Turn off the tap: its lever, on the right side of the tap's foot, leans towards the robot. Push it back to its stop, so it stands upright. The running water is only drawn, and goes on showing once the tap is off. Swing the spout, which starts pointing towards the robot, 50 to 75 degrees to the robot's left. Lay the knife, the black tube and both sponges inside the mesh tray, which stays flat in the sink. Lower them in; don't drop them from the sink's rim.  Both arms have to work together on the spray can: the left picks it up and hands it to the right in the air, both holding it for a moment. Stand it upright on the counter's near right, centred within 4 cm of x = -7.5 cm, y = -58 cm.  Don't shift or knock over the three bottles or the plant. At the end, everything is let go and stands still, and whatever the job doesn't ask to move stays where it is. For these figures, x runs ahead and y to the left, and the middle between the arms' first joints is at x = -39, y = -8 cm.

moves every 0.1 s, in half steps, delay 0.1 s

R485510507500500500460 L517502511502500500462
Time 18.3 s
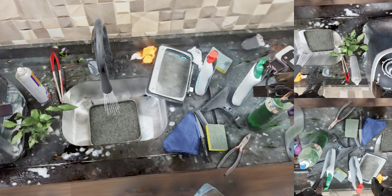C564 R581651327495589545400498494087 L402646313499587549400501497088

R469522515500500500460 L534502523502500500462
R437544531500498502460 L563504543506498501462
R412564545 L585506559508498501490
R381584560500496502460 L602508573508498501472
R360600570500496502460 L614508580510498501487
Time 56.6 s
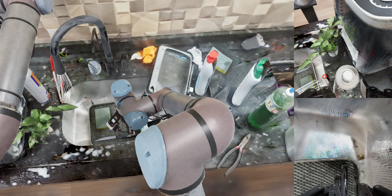C564 R481779342508597479510478403027 L385691376490593463403500526050

R589314463508546499500
R608316453510556497500
R621318446510560497500
R639332449512566495500
R654346455512570495500
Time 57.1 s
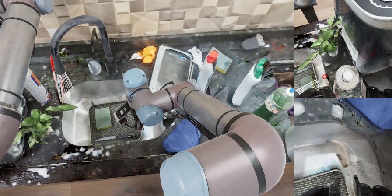C564 R496751337504598482484483403027 L385691376490593463403500526050

R677374467513572491500
R695400478511574489500
R707428491511578487500
R717450500511582485500
R720472506513590491500
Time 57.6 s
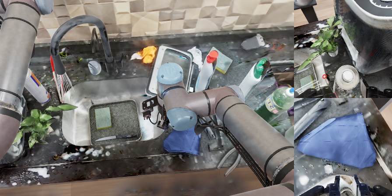C564 R524735333503599487448490415027 L385691376490593463403500526050

R722486509514598495500
R700498511516596501500
R680506509518592504500
R626508507514568505500
R582506505510546503500
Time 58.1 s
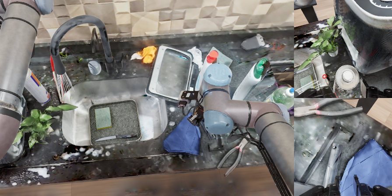C564 R554734335499600493414496449027 L385691376490593463403500526050

R544504502506526502500
R522500502502514502500
R510500501502506500500
R504498500
hold
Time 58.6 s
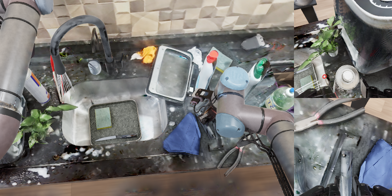C564 R560734335498600496409496459027 L385691376490593463403500526050

hold
hold
hold
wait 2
R498508498502498502510
R501514494506498504510
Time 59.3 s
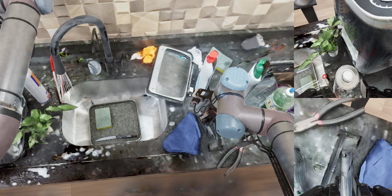C564 R560734335498600496409497459027 L385691376490593463403500526050

R501522492507498507510
R501526490509498507510
R501528490509498507500
R501530492510498505500
R501530494506498504500
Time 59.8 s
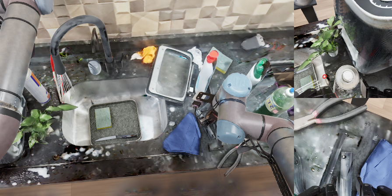C564 R560737334495600500410496458037 L385691376490593463403500526050

R500532496
R500534498
R498534498
R498534500
R498534500
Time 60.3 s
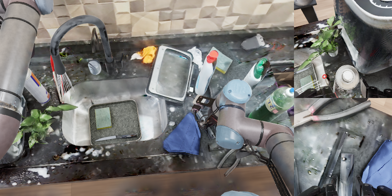C564 R560742333494600502410496457037 L385691376490593463403500526050

R500526500
R500518500
R500512500
R500506500
R500504500
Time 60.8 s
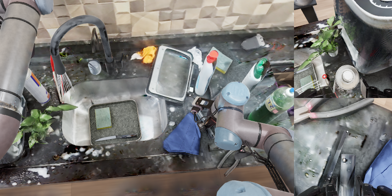C564 R560745334494600502410495457037 L385691376490593463403500526050

hold
hold
hold
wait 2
R500498500500500500463
R500498500500500500463
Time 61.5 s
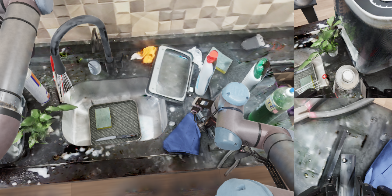C564 R560745334494600502410495457037 L385691376490593463403500526050

R500498500500500500463
R500498500
R500496500502500500473
R500496500502500500474
R494482501502500500474
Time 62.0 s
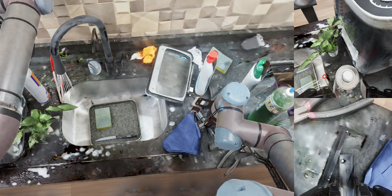C564 R560745333494600502410495457026 L385691376490593463403500526050

R490470503
R483450507
R477434510
R475426510
R475422510
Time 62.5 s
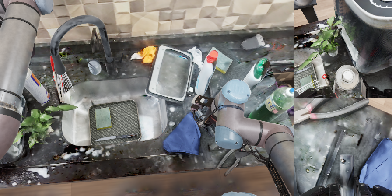C564 R558739334494600503410495457026 L385691376490593463403500526050

R479440508
R486458505
R492476503
R496488502
R498494502
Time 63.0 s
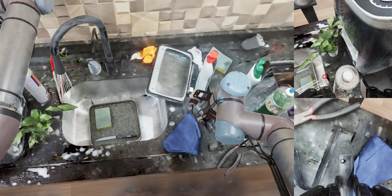C564 R555731335494600503410495457026 L385691376490593463403500526050

hold
hold
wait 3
R478490502498498498490
R456478502496496498490
R403482506494492496490
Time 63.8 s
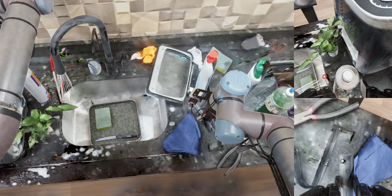C564 R554730335494600502410496457026 L385691376490593463403500526050

R359490510492488495490
R324508513493486493490
R300522515491482493490
R292544519493466493490
R290560520494448496490
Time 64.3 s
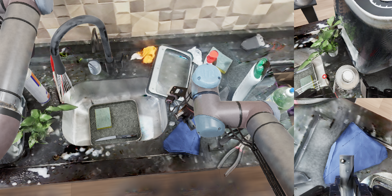C564 R530730338497600498413496450026 L385691376490593463403500526050

R293582525496428496490
R299600527500414498490
R307616530500406498490
R311626530500400500490
R317634531498398504490
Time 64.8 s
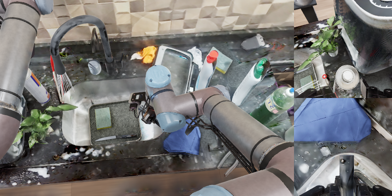C564 R500744342500600496440497420026 L385691376490593463403500526050

R321638531494398505490
R325644529491398507490
R327646530489398509490
R351646526491410507490
R374644520491424507490
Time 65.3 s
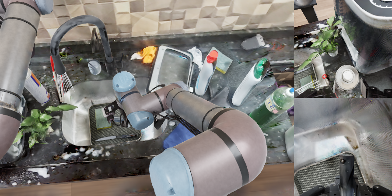C564 R474764347499600492489492401026 L385691376490593463403500526050

R413642513496446506490
R443642505496466504490
R468622501498482502490
R484604499500492500490
R492584497
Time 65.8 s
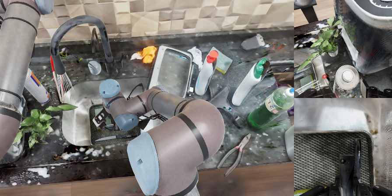C564 R463784348499599490511490401026 L385691376490593463403500526050

R496570498
R500548498
R500532500
R500518500
R500510500
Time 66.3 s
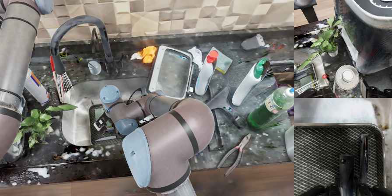C564 R462792348500599490512490401026 L385691376490593463403500526050

R500506500
hold
hold
hold
hold
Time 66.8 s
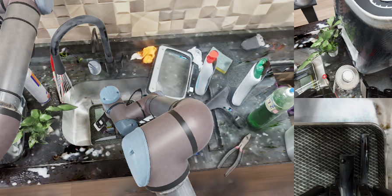C564 R462793348500599490512490401026 L385691376490593463403500526050

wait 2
R500498500500500500514 L500500500500500500532
R500498500500500500512 L500500500500500500532
R500496500500500500512 L500500500500500500532
R502494500500500500512 L500500500500500500532
R502474502500500500512 L500500500500500500523
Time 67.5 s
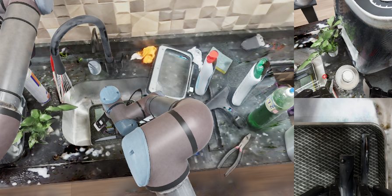C564 R462793348500599490512490401039 L385691376490593463403500526074

R502452502 L500500500500500500508
R502418504
R501392506
R518358524
R535334539500504498500
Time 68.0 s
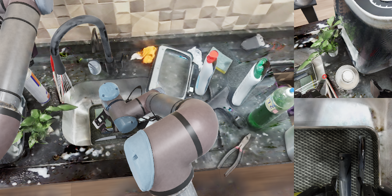C564 R463783349500599490512490401038 L385691376490593463403500526082

R559322565501506494500
R575316583501510492500
R588316596503512490500
R598318603503512490500
R603320607503512488500
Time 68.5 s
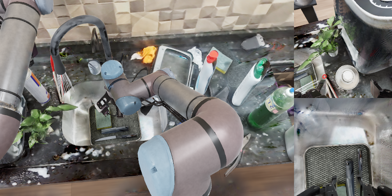C564 R472757360503599490507490401038 L385691376490593463403500526082

R609324610503512488500
R621336613503514488500
R633348616503514488500
R653376617503520486500
R669400619503526484500
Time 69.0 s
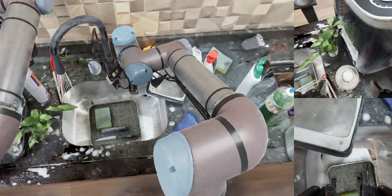C564 R490733377508599491499491400038 L385691376490593463403500526082

R683436616504532482500
R693464613504536482500
R700498605504538482500
R704522601504540482500
R707536596504542482500
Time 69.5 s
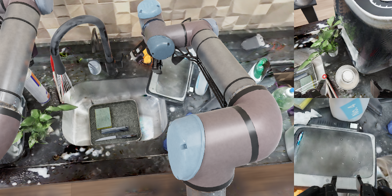C564 R518726394516598491481494402038 L385691376490593463403500526082

R707544594504544480500
R709544590504548480500
R711544588502550480500
R714538584502554480500
R714536580500558480500
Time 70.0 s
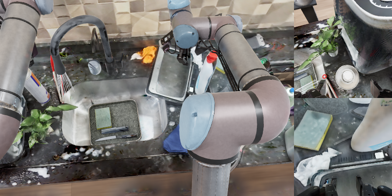C564 R549732408523597488458499409038 L385691376490593463403500526082

R695530571500556482500
R676524561499554484500
R625516541499538488500
R582510525501526492500
R545506512500514496500
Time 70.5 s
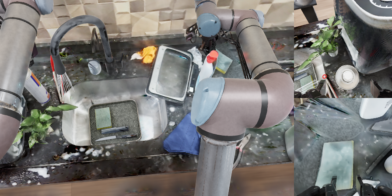C564 R574736418527594482436503423038 L385691376490593463403500526082

R524504506500508498500
R512502503
R506502501
hold
hold
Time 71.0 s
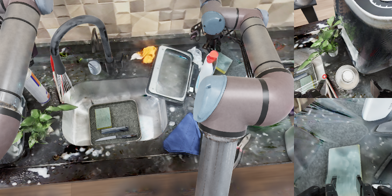C564 R577736418528594481434504425038 L385691376490593463403500526082

hold
hold
hold
R500506500500498500540 L498508498
R502514500500498500540 L498516496
R504522502500498500540 L496524496
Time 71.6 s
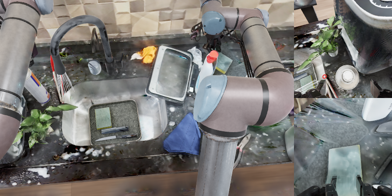C564 R577736418527594481434504425038 L385692375490593463403500526082

R506528502500500500540 L495528494
R508530501500500500540 L495528494
R508532499500500500525 L495528494
R508532499500500500511 L495530494
R508532497500500500510 L495530492
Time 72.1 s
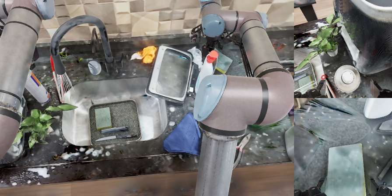C564 R578740418528594481434504425083 L384696375491592463403500526082

R510532497 L495530492
R510532495 L495528490
R510530495 L497528490
R509530493 L497528488
R506524495 L497528488
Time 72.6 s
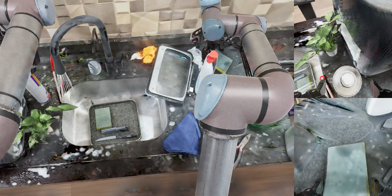C564 R579745418527594481434504425087 L383701373491592463403500526082

R504516496 L497528488
R502510498 L497520490
R502506500 L497520490
R502504500 L497522490
L495524490
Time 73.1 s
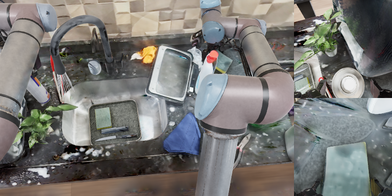C564 R580747417527594481434504425087 L383705372491592463403500526082

L495526490
L497520492
L497512494
L498506496
hold
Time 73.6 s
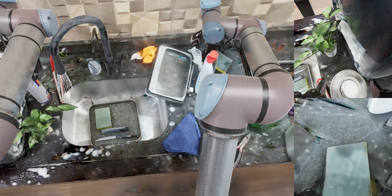C564 R580747417528594481434504425087 L383708370491592463403500526082

hold
hold
hold
hold
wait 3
R500498500500500500460 L500500502500500500460
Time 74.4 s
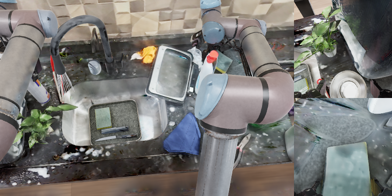C564 R580747417528594481434504425087 L382708370490593463403500526082

R500498500500500500460 L500500502500500500460
R500498500500500500460 L500498500500500500460
R500496500
R500496500500500500460 L500498500500500500460
R500496500500500500460 L500498500500500500460
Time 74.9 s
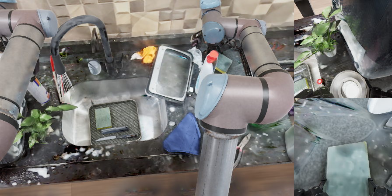C564 R580747417528594481434504425072 L382708370490593463403500526058

R494482496500500500460 L500498500500500500460
R491468491500500500460 L500498500500500500460
R485448485
R480434480 L500498500
R478428474 L500478500
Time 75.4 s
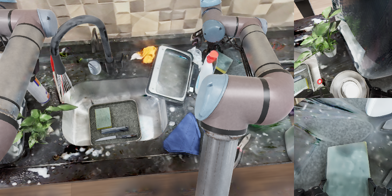C564 R579743416528594481434504425072 L382708370490593463403500526058

R476424474 L500458500
R482442478 L500436500
R487460485 L500418500
R493478491 L500408500
R494490496 L500404500
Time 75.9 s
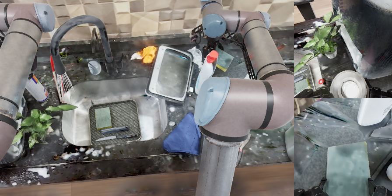C564 R577734413528594481434504425072 L382700370490593463403500526058

R496496498 L500426500
L500450500
L500470500
L500484500
L500492500
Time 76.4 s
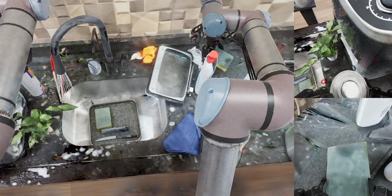C564 R576733413528594481434504425072 L382691370490593463403500526058

L500496500
hold
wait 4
R484486503502494500490
R467470507502488502490
R422466518506474502490
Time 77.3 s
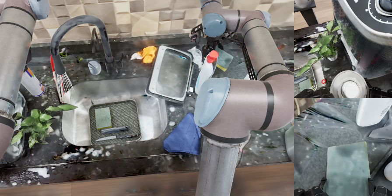C564 R575733413528594481434504425072 L382690370490593464403500526058

R383462526508462505490
R345464531509450507490
R317468533511442507490
R301472507511440509490
R293474483509440507490
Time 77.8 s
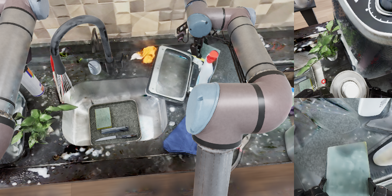C564 R555728417528596491453506412072 L382691370490593463403500526058

R305480437501454506490
R318484398492468503490
R337488364486480501490
R353492341482488498490
R364494326480492498490
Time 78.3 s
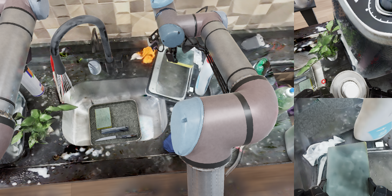C564 R527726405527596495471503404072 L382691370490593463403500526058

R371496319480494496490
R373498317480496496490
R373502315480496496490
R368518322478496496490
R364532330476496496490
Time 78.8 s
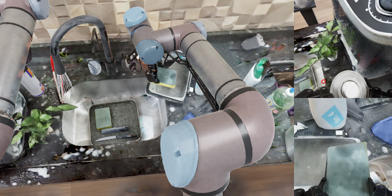C564 R507726378529595486474493404072 L382691370490593463403500526058

R359566360486488497490
R357592386496482496490
R362628426506476495490
R367652461512472495490
R378670496516470495490
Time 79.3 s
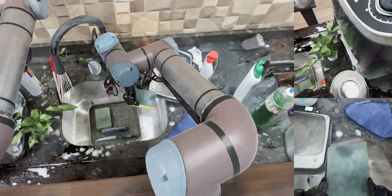C564 R486739361532593485482490402072 L382691370490593463403500526058

R386680519518468496490
R393684533518468496490
R398684542520468496490
R416672539516474497490
R435662533514480497490
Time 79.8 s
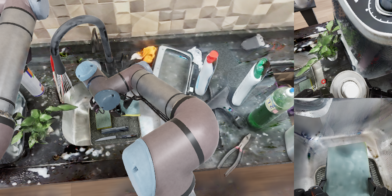C564 R470766364536593499497500400072 L382691370490593463403500526058

R462650523508486499490
R483642515506492499490
R495618510
R501598506
R504578502
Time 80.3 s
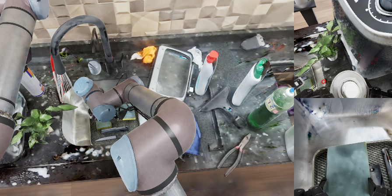C564 R466787367536593505503504400072 L382691370490593463403500526058

R504564502
R504544502
R504528502
R502514502
R502506502
